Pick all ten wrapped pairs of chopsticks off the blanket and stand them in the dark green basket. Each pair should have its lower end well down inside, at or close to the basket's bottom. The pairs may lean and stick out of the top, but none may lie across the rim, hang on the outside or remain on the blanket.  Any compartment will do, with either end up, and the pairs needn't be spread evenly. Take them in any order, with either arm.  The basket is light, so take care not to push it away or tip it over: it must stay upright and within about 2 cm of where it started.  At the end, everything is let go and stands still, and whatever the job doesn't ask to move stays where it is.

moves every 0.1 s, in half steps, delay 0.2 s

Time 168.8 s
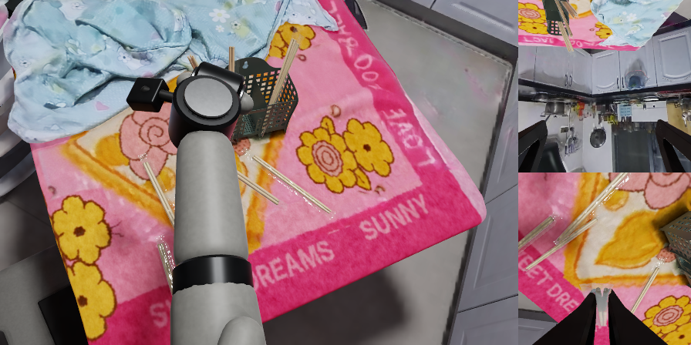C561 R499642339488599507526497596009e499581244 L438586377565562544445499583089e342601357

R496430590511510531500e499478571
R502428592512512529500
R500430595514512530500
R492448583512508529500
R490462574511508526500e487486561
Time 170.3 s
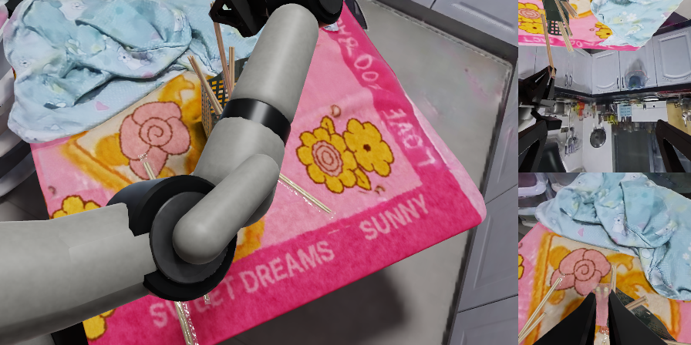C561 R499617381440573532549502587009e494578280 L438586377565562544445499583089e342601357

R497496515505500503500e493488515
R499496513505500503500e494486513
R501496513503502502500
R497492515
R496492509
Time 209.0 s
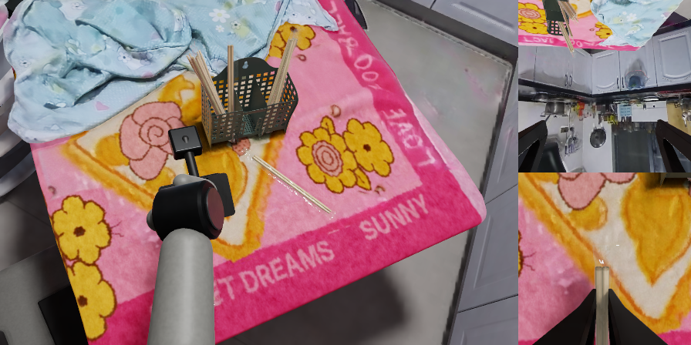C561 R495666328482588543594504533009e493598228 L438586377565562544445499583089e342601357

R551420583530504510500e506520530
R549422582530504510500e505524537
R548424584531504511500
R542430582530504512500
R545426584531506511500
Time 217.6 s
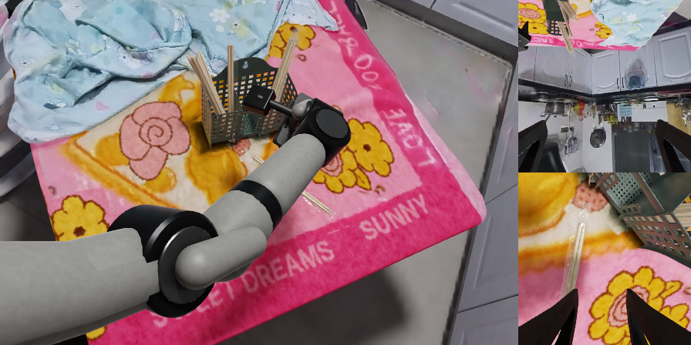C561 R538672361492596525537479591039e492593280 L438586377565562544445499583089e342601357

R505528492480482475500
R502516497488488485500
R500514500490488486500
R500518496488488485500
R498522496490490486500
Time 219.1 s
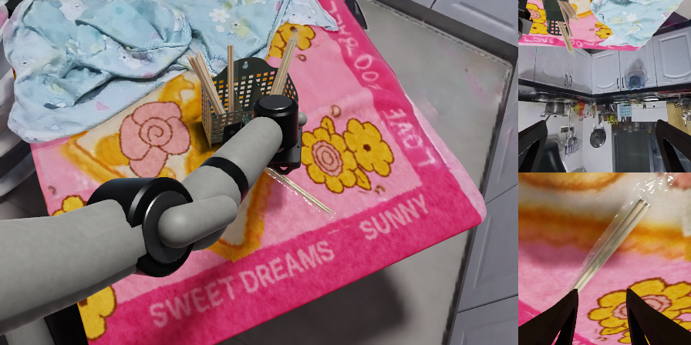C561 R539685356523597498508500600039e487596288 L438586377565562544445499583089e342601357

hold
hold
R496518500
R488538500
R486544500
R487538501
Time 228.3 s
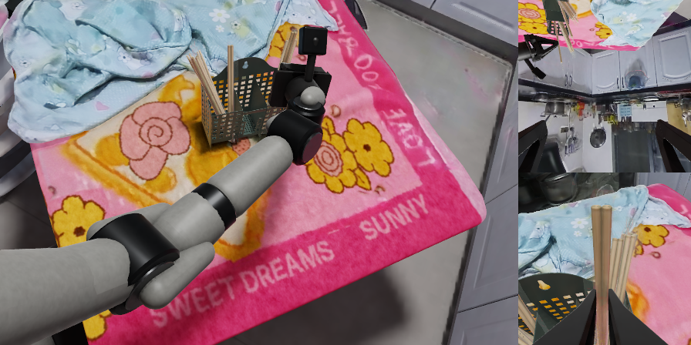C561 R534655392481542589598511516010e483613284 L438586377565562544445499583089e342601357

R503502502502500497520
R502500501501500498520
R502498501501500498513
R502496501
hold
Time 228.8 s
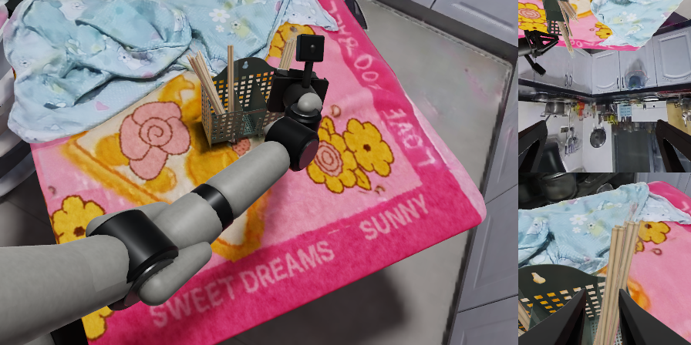C561 R533657392481542589598511516027e482613284 L438586377565562544445499583089e342601357

R503498499
hold
R506472487
R507446474
R512428460
R512428453
R506438454497500501540
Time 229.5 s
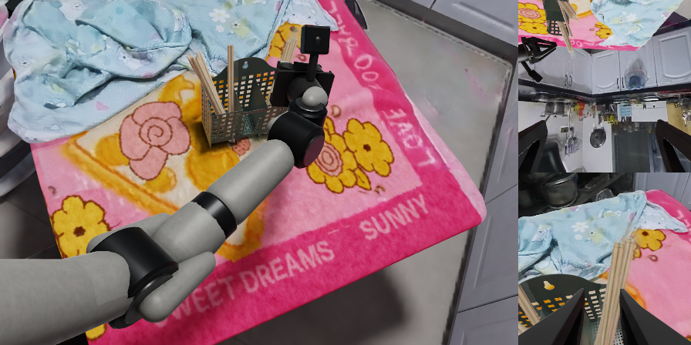C561 R535649390482541590598510515029e483616280 L438586377565562544445499583089e342601357

R506444458497500501540
R501470477497498501540
R498494492499498502528
R497506498499498502517
R498502499500498500506
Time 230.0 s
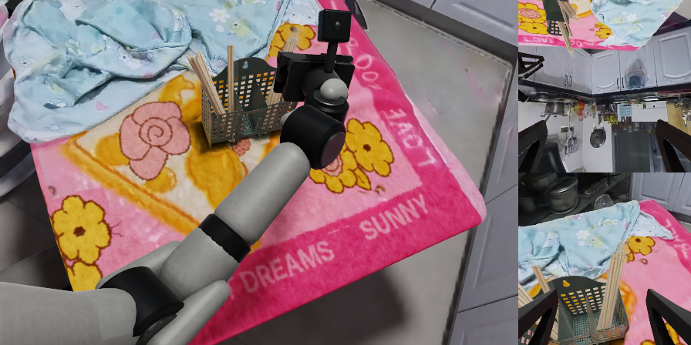C561 R537635381483541589598509515078e486618271 L438586377565562544445499583089e342601357

hold
hold
hold
hold
hold
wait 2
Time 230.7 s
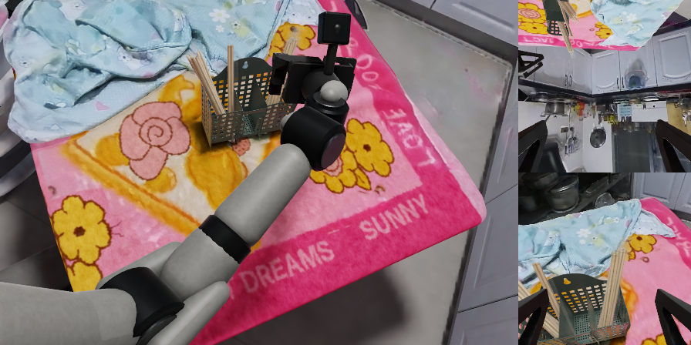C561 R536636381482542589598510515088e486618271 L438586377565562544445499583089e342601357

hold
hold
hold
hold
hold
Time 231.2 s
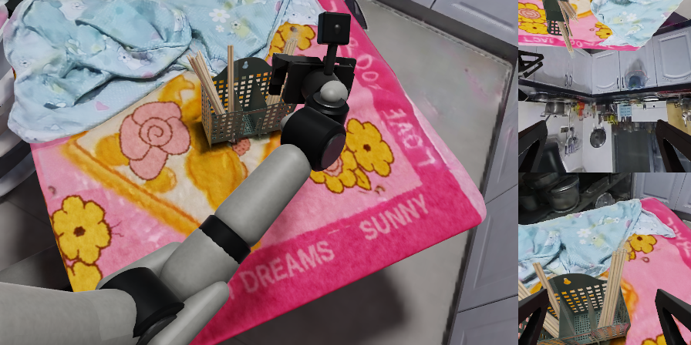C561 R536636381482542589598510515088e486618270 L438586377565562544445499583089e342601357

hold
hold
hold
hold
hold
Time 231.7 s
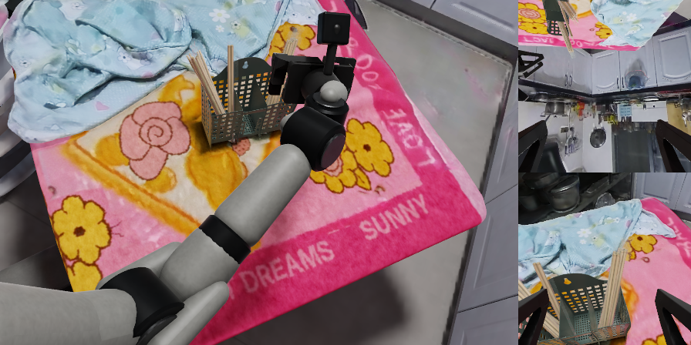C561 R536636381482542589598510515088e486618270 L438586377565562544445499583089e342601357

done
